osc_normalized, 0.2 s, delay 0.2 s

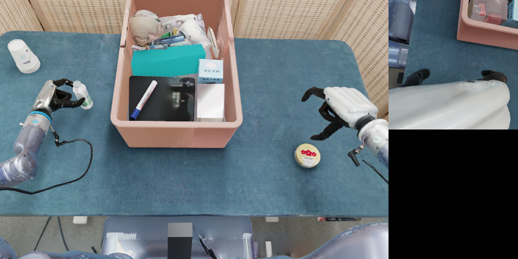R 358 -307 259, 8 44 -89, 98 13 16, 90, tips -2 80 135, -9 154 141, -21 77 98, -34 85 78, -49 82 69. L 505 310 109, 47 -77 -43, 85 52 0, 35, tips -12 90 122, 1 123 141, 12 80 93, 28 85 80, 45 83 72. Camera 2 7 845, 47 -5 -88, 1 -100 6

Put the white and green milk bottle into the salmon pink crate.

[0.000, 0.000, 0.000, 0.000, 0.000, 0.000, -0.97, 0.000, 0.000, 0.000, 0.000, 0.000, 0.000, 0.000, 0.000, 0.000, 0.000, 0.000, 0.000, 0.000, 0.000, 0.000, -0.007, -0.119, 0.143, 0.194, 0.080, -0.047, 1.00, 0.000, 0.000, 0.000, 0.000, 0.000, 0.000, 0.000, 0.000, 0.000, 0.000, 0.000, 0.000, 0.000, 0.000, 0.000]
